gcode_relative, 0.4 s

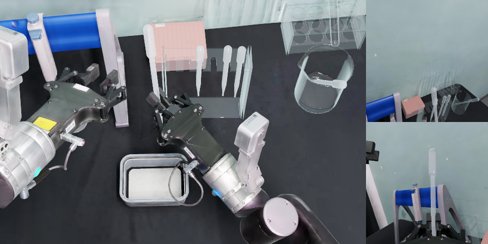R 539 31 246, 73 63 27, 68 -69 -24, 7. L 496 101 383, 80 -50 -33, -47 -87 17, 23. Camera 85 10 1064, 45 -2 -89, -4 -100 0

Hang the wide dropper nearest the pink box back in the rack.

T1 G91 G1 X-10.0 Y4.5 Z5.6 A-4.8 B-12.1 C-0.5 S4.4
T2 G91 G1 X10.0 Y-17.1 Z-3.7 A-1.2 B0.5 C-2.5 S24.2
